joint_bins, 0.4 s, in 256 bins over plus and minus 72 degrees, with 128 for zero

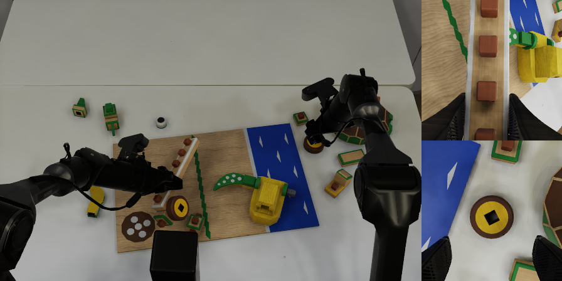R joints 1 131 -110 8 61 -34, 507 -260 81, 22 14 -97, 54 -84 0, 65. L joints -18 95 -48 -71 36 45, 319 84 120, 28 -67 -68, -21 -74 64, 31. Camera -239 -34 1082, 58 3 -82, 6 -100 0

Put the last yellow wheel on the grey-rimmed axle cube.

128 128 130 128 125 128 165 128 128 128 128 128 128 0
